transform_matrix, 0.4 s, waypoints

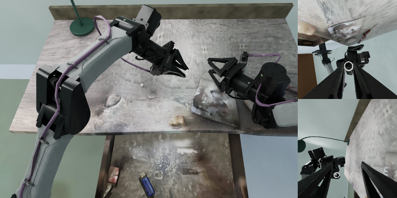R 456 -130 136, 69 71 -13, 8 -25 -97, 62. L 425 -34 152, -17 -82 -54, 90 -35 25, 20. Camera 19 29 672, 50 7 -86, 5 -100 -5
right matrix: 0.717 0.079 0.693 0.456 -0.659 -0.250 0.710 -0.130 0.229 -0.965 -0.127 0.136; gripper: 0.062
left matrix: 0.397 0.902 -0.169 0.425 0.447 -0.351 -0.823 -0.034 -0.802 0.251 -0.542 0.152; gripper: 0.020

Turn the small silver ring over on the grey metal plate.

right matrix: 0.774 0.110 0.623 0.432 -0.587 -0.242 0.773 -0.087 0.236 -0.964 -0.122 0.137
left matrix: 0.360 0.911 -0.203 0.422 0.435 -0.356 -0.827 -0.035 -0.825 0.209 -0.525 0.142; gripper: 0.016
